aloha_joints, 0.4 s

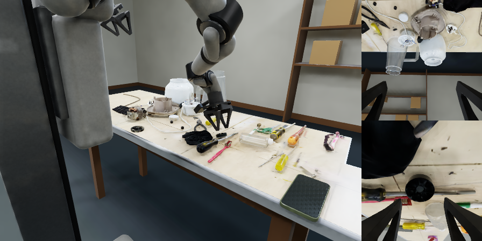R joints -49 17 -78 -78 -39 62 -85, 443 -135 47, -9 -39 -92, 100 -5 -8, 55. L joints 51 82 116 -137 24 -66 -91, 279 246 389, 57 -1 -82, 0 100 -1, 89. Camera -205 -538 337, 68 65 -34, 69 -72 0
[0.892, 1.432, 2.019, -2.387, 0.424, -1.155, -1.596, 0.99, -0.854, 0.302, -1.355, -1.363, -0.684, 1.088, -1.480, 0.61]

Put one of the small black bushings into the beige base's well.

[0.892, 1.432, 2.019, -2.387, 0.424, -1.155, -1.596, 0.99, -0.862, 0.283, -1.383, -1.320, -0.596, 1.077, -1.403, 0.63]
